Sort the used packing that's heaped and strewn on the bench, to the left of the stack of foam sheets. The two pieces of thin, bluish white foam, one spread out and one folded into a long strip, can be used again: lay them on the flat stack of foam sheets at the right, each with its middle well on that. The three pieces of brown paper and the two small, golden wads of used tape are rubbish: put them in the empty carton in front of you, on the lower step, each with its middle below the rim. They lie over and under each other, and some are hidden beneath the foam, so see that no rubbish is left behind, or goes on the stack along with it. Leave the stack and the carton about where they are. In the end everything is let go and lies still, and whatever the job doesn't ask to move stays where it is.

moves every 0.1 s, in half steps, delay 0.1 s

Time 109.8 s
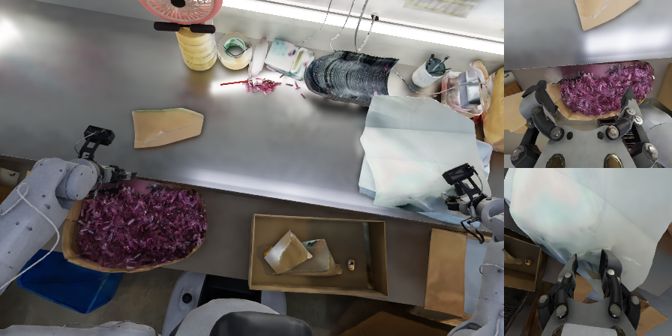C578 R668735282499593538590484541040e629672185 L410733293502596529599503483120e388638208

R547546467498508499490
R529530478
R526526481498504499490
R524526483
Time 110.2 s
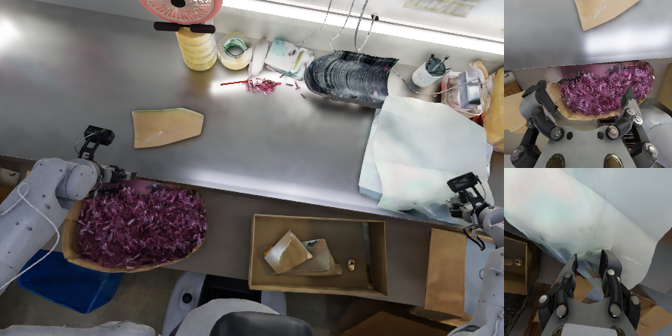C578 R676741277502593538591483537040e630675183 L410733293502596529599503483120e388638208

R526526481498504499490
R521522484
R515518488499504498490
R513518488
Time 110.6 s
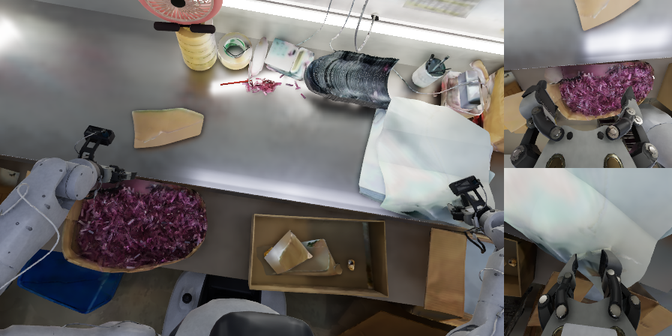C578 R680745275504593538592482536040e630676183 L410733293502596529599503483120e388638208

R511516489
R513514488
R513514488498502499490
R510514491
